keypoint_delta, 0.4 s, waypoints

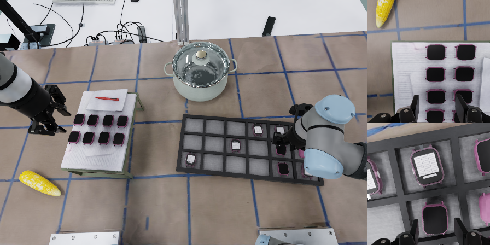R 345 755 228, 0 100 1, 97 0 -26, 49. L -376 516 241, 0 100 0, 5 0 100, 49. Camera 813, -5 91 41, 100 5 0

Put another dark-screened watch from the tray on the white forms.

R500525498494500500504500501 L500500500500500496500500505
